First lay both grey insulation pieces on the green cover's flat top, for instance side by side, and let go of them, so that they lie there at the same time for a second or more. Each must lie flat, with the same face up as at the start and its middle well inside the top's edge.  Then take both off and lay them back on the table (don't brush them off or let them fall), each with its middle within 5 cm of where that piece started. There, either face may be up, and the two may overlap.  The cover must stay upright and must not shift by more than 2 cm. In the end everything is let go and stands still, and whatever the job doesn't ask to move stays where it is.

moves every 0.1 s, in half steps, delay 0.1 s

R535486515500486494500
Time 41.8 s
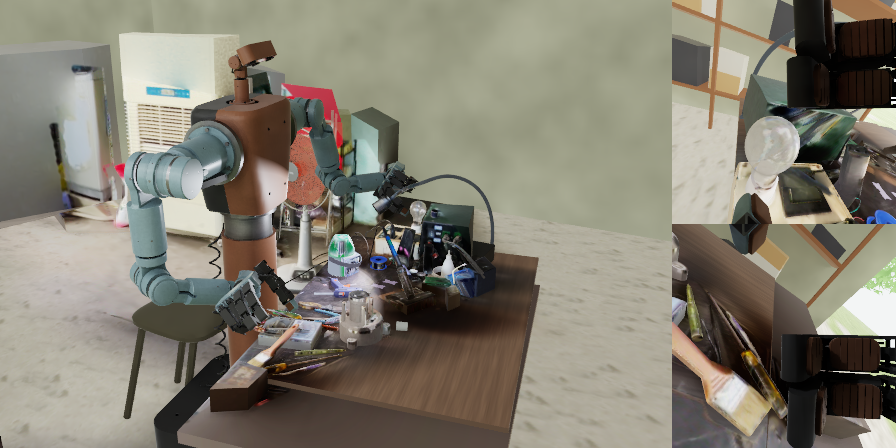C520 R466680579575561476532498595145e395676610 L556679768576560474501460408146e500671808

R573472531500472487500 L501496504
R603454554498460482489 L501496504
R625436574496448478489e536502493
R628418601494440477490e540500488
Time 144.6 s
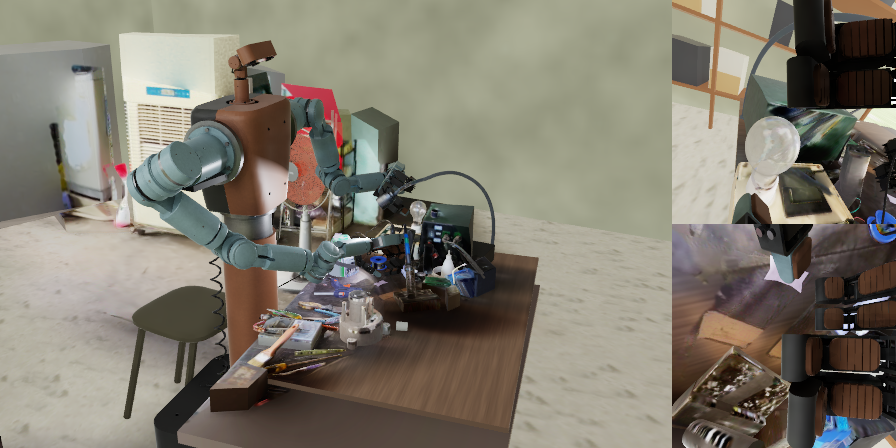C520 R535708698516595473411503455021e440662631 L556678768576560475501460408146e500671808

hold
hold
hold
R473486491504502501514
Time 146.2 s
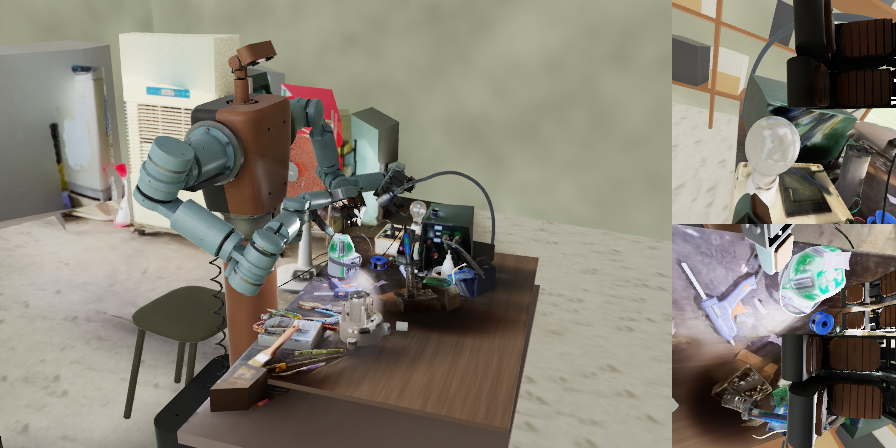C520 R501674706517597483425502434069e459645595 L556678768576560475501460408146e500671808

R503524580515466507500
R505522566508482504500
R513520548
R506510528
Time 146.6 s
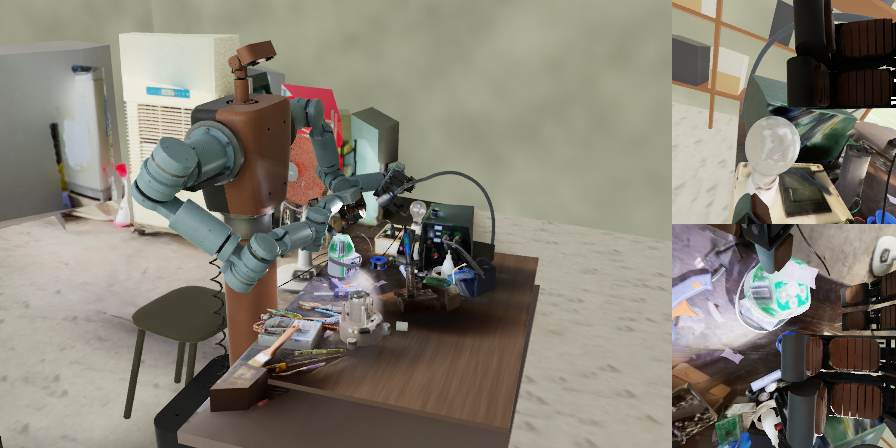C520 R502680721517598494438505421070e455652608 L556678768576560475501460408146e500671808

R501502508
hold
hold
hold
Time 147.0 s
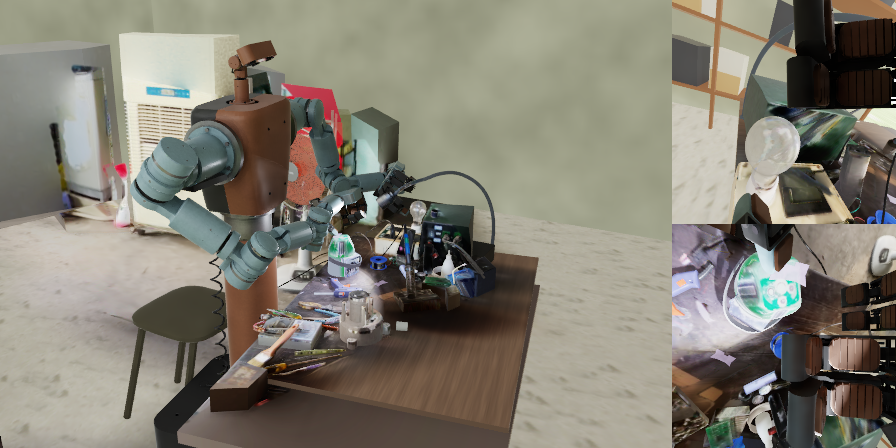C520 R503680723517598494439506421070e455652612 L556678768576560475501460408146e500671808

R495506498506490498460
R490514495511480496460
R492516496511484496473
R493514498509486497477
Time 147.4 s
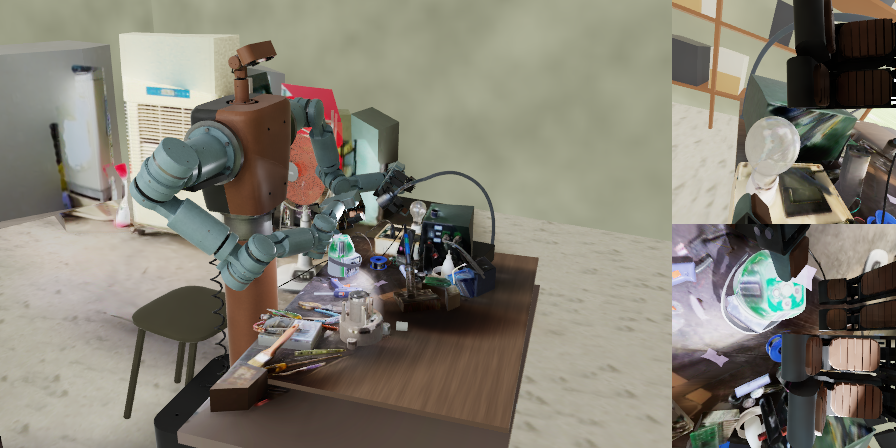C520 R502682722520598501446512416017e453654613 L556678768576560475501460408146e500671808

R495516498504492501500
R499520498
R500516500
R500512500
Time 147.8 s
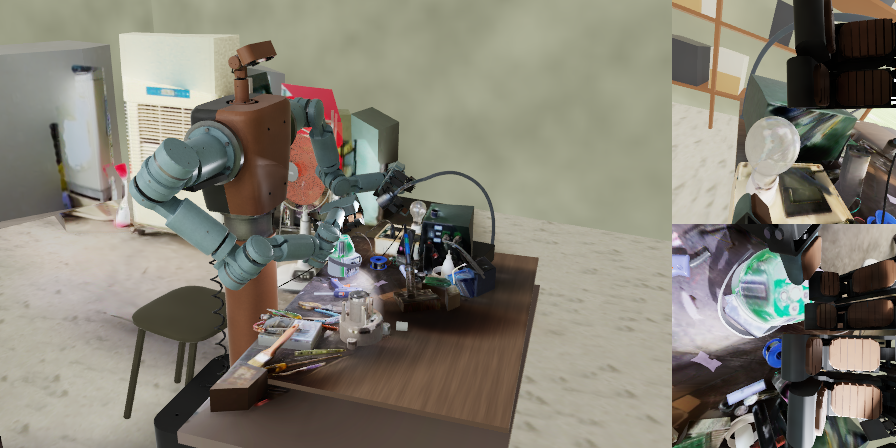C520 R501685722520598505451515414004e450657614 L556678768576560475501460408146e500671808

R507508495500522500500
R513504489502546499500
R510502486502550499500
R508502487501550502500
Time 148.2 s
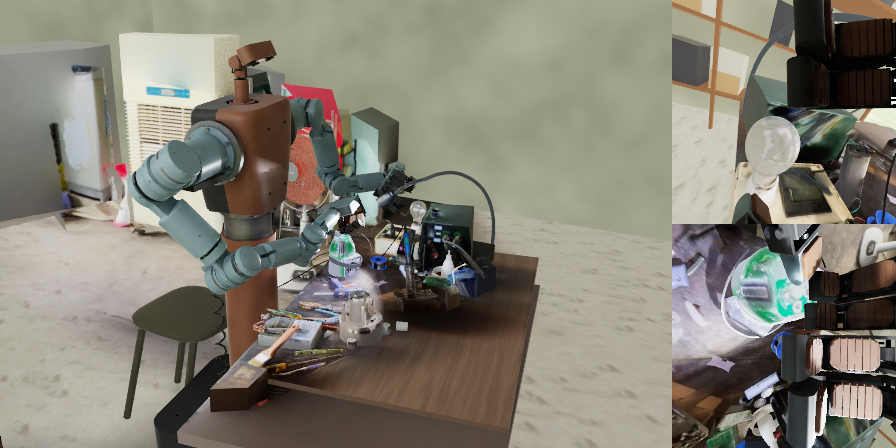C520 R503685721522597501433516427004e442663615 L556678768576560475501460408146e500671808

R500494494503526503500
R494492502
R500488500
R500484500
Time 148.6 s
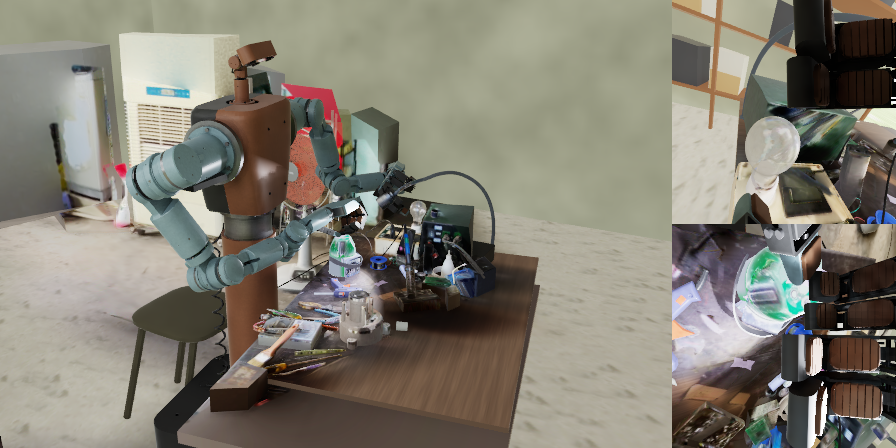C520 R504685720521598498422516440004e435667617 L556678768576560475501460408146e500671808

R504474499491490505540
R508464499484478514540
R512476493487486505540
R511494494494498496531
